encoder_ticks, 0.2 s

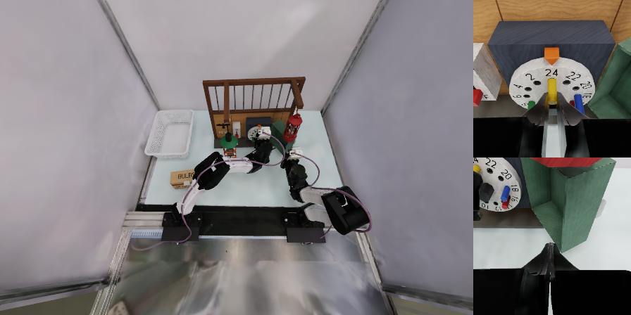R joints 23 70 7 61 19 1, 323 -228 140, 100 6 -5, 6 -100 -1, 0. L joints -58 132 88 41 -59 -3, 433 -97 158, 100 4 -3, 4 -100 1, 10. Camera -180 7 961, 50 2 -86, 1 -100 -2
2310,2849,2123,2743,2268,2063,0,1392,3555,3050,2519,1376,2019,10

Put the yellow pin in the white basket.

2310,2849,2123,2743,2268,2063,0,1377,3536,3016,2532,1361,2017,0
